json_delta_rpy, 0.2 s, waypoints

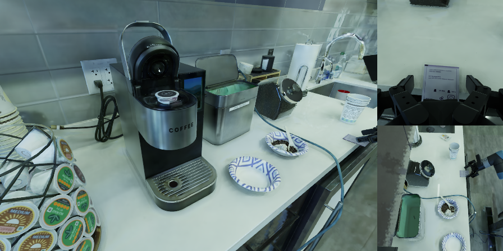R 484 -316 28, 76 9 -64, 12 -99 0, 81. Camera 332 640 435, 73 -47 -49, -54 -84 1

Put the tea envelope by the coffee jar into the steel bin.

{"arm": {"position": {"x": -8.6, "y": -1.9, "z": 2.0}, "rotation": {"roll": -0.1, "pitch": 0.0, "yaw": -0.7}, "grip": 1.00}}
